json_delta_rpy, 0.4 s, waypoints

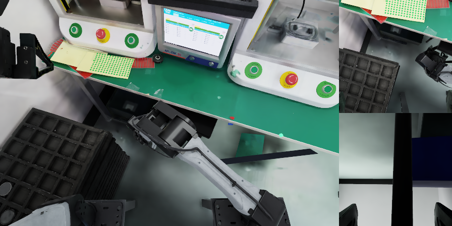R 389 19 -244, 67 -40 -63, 48 88 -4, 74. L 273 273 314, 49 1 -87, -2 -100 -2, 98. Camera 53 0 561, 43 -1 -90, -1 -100 0

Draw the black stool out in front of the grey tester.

{"right": {"position": {"x": 16.8, "y": 0.1, "z": 0.1}, "rotation": {"roll": 1.3, "pitch": -1.7, "yaw": -0.6}}}
